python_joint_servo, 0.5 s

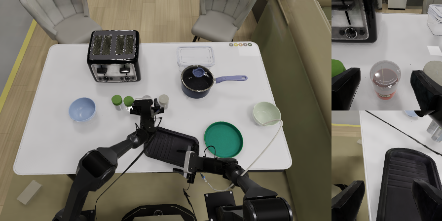R joints -2 82 -19 -89 -52 25, 214 -115 98, 29 79 -53, 96 -23 17, 63. L joints -46 131 -88 -84 -38 61, 511 12 84, 90 0 -43, -1 -100 -2, 65. Camera 5 -46 975, 45 -3 -89, -6 -100 1
right.servo_j([-0.043, 1.431, -0.324, -1.560, -0.913, 0.442])
right.gripper.move(0.063)
left.servo_j([-0.801, 2.279, -1.536, -1.459, -0.660, 1.061])
left.gripper.move(0.065)

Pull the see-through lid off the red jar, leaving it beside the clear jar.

right.gripper.move(0.064)
left.servo_j([-0.773, 2.336, -1.595, -1.436, -0.632, 1.051])
left.gripper.move(0.026)
